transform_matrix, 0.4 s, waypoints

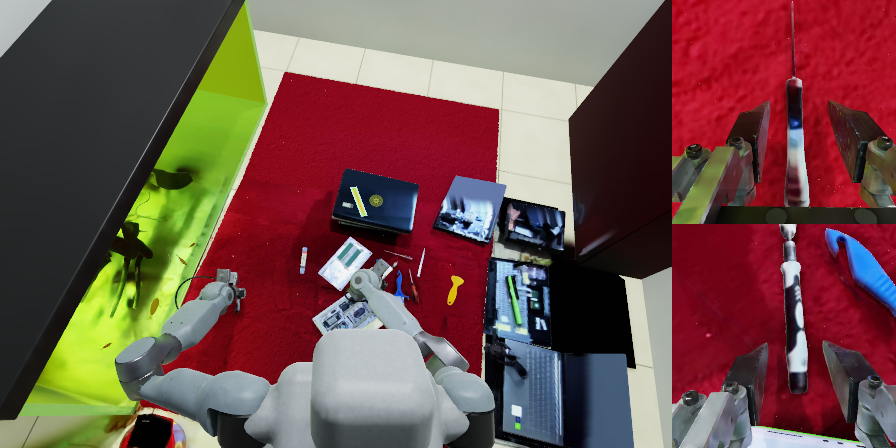R 487 -149 31, 32 -29 -90, -68 -73 -1, 38. L 433 420 23, 31 0 -95, 1 -100 0, 38. Camera 1 50 1538, 44 -1 -90, 0 -100 1
right matrix: 0.655 -0.684 0.321 0.487 -0.618 -0.730 -0.294 -0.149 0.435 -0.006 -0.900 0.031; gripper: 0.038
left matrix: 0.950 0.012 0.312 0.433 0.012 -1.000 0.002 0.420 0.312 0.002 -0.950 0.023; gripper: 0.038

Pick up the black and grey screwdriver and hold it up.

right matrix: 0.661 -0.676 0.326 0.493 -0.606 -0.737 -0.299 -0.157 0.442 0.000 -0.897 0.016; gripper: 0.000
left matrix: 0.949 0.006 0.314 0.418 0.004 -1.000 0.006 0.412 0.314 -0.004 -0.949 0.079; gripper: 0.039
